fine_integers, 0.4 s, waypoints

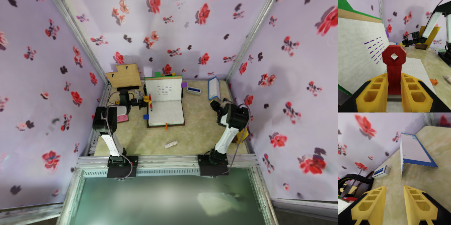R 448 -387 62, 94 18 -29, -6 -76 -65, 32. L 401 127 170, 24 -96 -11, -97 -24 4, 20. Camera -167 -2 963, 50 -1 -86, -2 -100 0
44752,-38689,6175,-20808,5965,-14370,3234,40125,12750,17002,14937,-11236,12909,1987

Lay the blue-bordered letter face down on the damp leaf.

45527,-40815,5391,-20847,6785,-14783,3150,40173,12749,17249,14863,-11327,13045,0
